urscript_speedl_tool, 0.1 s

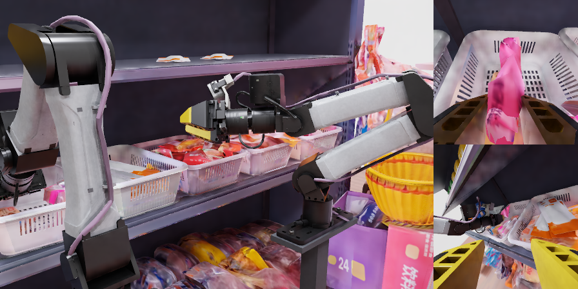R -63 186 920, -99 6 11, 12 51 85, 57. L -438 313 858, -48 51 72, 81 -7 59, 34. Camera 412, 0 25 97, 100 0 0

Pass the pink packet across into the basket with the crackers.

speedl(in_tool([0.001, -0.003, -0.004, 0.04, 0.00, 0.01]), a=5) # right
rq_move(98) # right
speedl(in_tool([-0.035, 0.000, 0.070, 0.00, -0.46, -0.02]), a=5) # left
rq_move(173) # left
